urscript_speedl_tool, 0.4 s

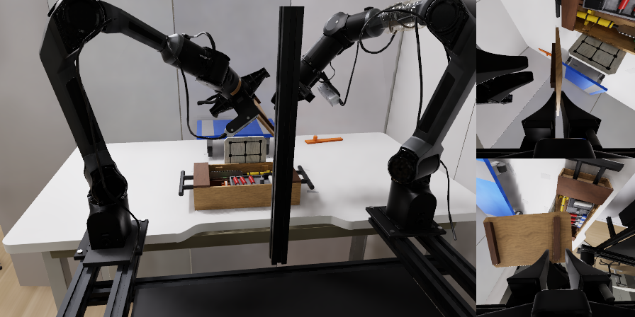R 101 232 871, -62 78 5, 23 25 -94, 27. L 29 231 882, 36 50 79, -79 61 -3, 6. Camera 475, 0 40 92, 100 0 0

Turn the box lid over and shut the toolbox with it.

speedl(in_tool([-0.002, 0.000, 0.000, 0.00, 0.00, 0.00]), a=5) # right
rq_move(184) # right
speedl(in_tool([0.002, -0.001, -0.001, 0.00, 0.00, 0.01]), a=5) # left
rq_move(255) # left
